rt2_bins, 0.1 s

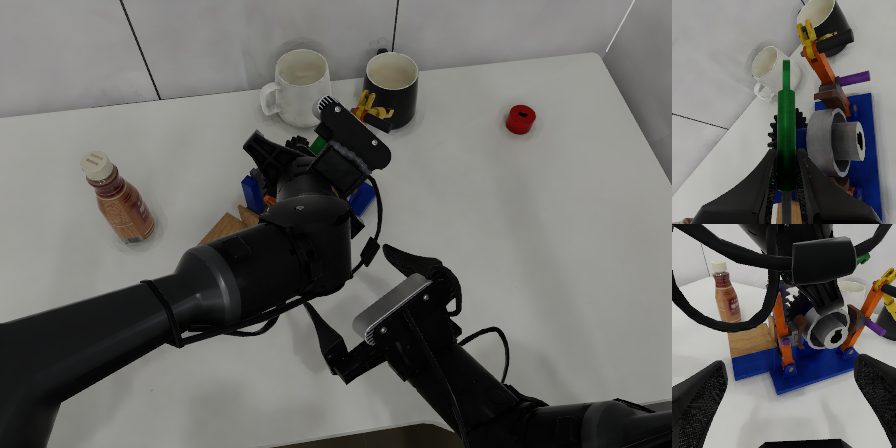R 252 -23 167, 81 51 -29, 54 -84 5, 99. L 385 20 200, 79 2 -62, -43 -69 -57, 14. Camera 24 15 687, 50 -4 -86, -8 -100 0

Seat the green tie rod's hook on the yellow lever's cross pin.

0 128 128 128 128 128 128 0 128 128 128 128 128 128 255
